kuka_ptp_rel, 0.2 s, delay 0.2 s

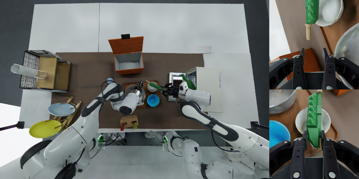R joints 89 -39 -84 -148 10 164 -76, 516 -255 115, 28 65 -71, 92 -39 0, 28. L joints -30 19 -18 -112 53 168 28, 552 -80 142, 55 -34 -76, -71 29 -64, 41. Camera 435 -17 874, 9 0 -100, 0 -100 0

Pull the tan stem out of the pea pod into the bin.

R: GRIP(0.0)
L: PTP_REL {A1 -5.26, A2 4.04, A3 5.09, A4 5.02, A5 11.39, A6 1.42, A7 -11.42}
L: GRIP(42.0)
